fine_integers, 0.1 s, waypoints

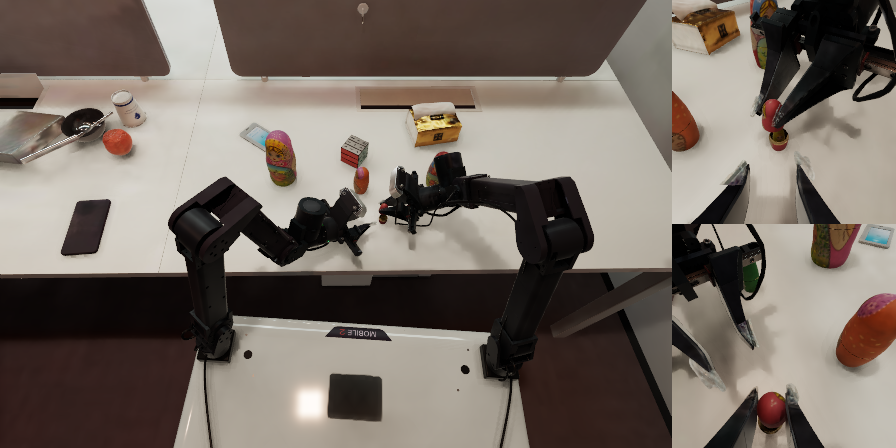R 347 -57 61, 7 85 -53, 100 -9 -2, 17. L 311 -6 54, 52 -77 -36, -83 -56 1, 34. Camera -187 45 866, 51 2 -86, 6 -100 1
34743,-5729,6148,-16898,-15306,-9272,1702,31050,-570,5437,19674,-10419,13416,3432

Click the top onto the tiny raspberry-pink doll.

34501,-5482,6606,-16414,-15197,-9492,348,31042,-572,5453,19645,-10510,13503,3546
